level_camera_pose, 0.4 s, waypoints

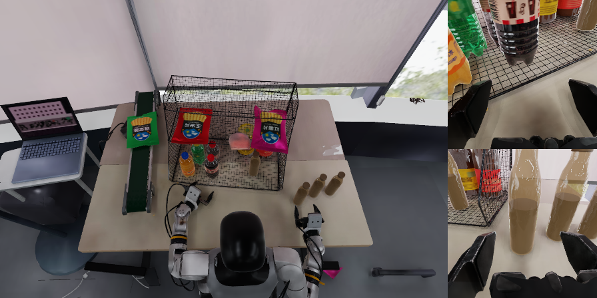R 320 1051 407, -4 17 99, 100 -3 5, 69. L -102 1099 519, 49 25 83, 85 7 -52, 82. Camera 1129, -1 83 55, 100 1 0
R580763352496517599600497505069 L475775380549525583585507448082

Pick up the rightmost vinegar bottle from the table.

R601764356500518598600500500066
